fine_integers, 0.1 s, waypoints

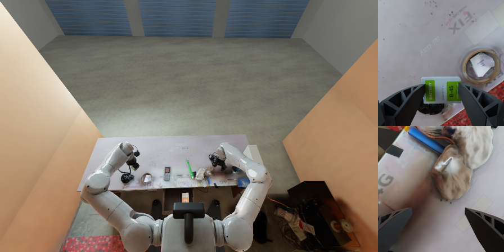R 471 -242 64, -6 7 -100, 74 68 0, 79. L 445 420 113, 0 0 -100, -62 -78 0, 55. Camera -43 8 1246, 62 -1 -78, 0 -100 1
47061,-24235,6448,-12291,-27986,-645,7919,44451,41961,11327,-29662,10335,-3,5517

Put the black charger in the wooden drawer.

47617,-42836,6448,-18157,-25711,-94,8000,44467,41989,11361,-29605,10534,33,1428
